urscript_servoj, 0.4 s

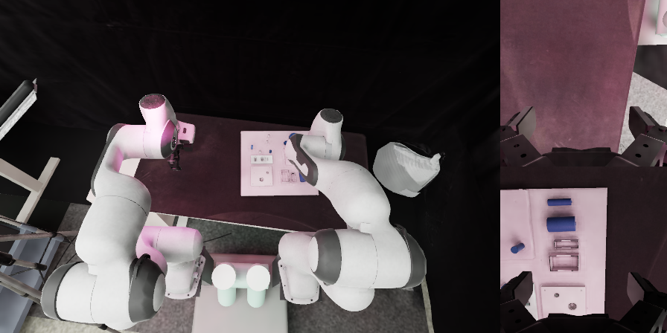R joints 0 -27 -2 -156 0 129 42, 374 -261 241, 2 2 -100, -100 -2 -2, 85. L joints 1 -41 0 -153 -1 112 45, 331 251 322, 1 -2 -100, -100 -2 -1, 85. Camera -163 -20 1209, 47 0 -88, 3 -100 2
servoj([-0.0003, -0.4787, -0.0379, -2.7151, -0.0003, 2.2593, 0.7288]) # right
rq_move(0) # right
servoj([0.0154, -0.7221, -0.0037, -2.6706, -0.0178, 1.9583, 0.7896]) # left
rq_move(0) # left

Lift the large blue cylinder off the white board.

servoj([-0.0116, -0.2637, -0.0633, -2.6995, -0.0193, 2.4439, 0.6814]) # right
